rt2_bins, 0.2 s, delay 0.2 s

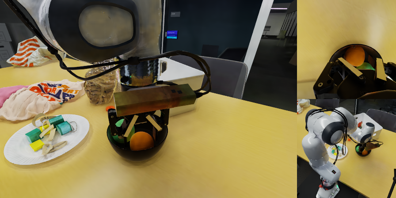R 413 -179 58, 0 -1 -100, -71 70 -1, 76. Camera 170 -333 332, 78 42 -47, 48 -88 1

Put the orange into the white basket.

0 128 128 128 128 128 129 152
